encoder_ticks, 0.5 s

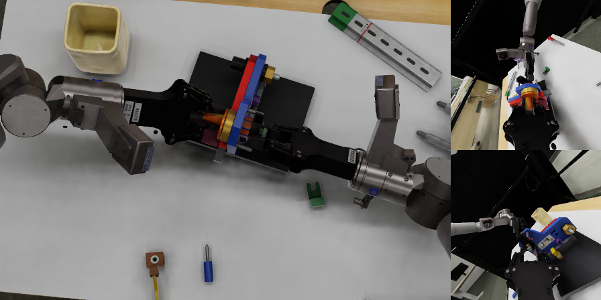R joints 18 35 -54 -63 71 3 60, 373 -34 120, 21 98 0, 65 -14 -75, 29. L joints -35 44 68 -78 -2 -35 -31, 393 34 129, 8 -91 -41, -79 19 -58, 18. Camera 149 -7 1087, 20 2 -98, 10 -99 0
2250,2451,1435,1331,2851,2083,2730,29,1650,2551,2820,1165,2021,1645,1694,18

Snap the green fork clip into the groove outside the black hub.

2245,2464,1438,1330,2854,2081,2741,38,1651,2551,2820,1165,2021,1645,1694,0
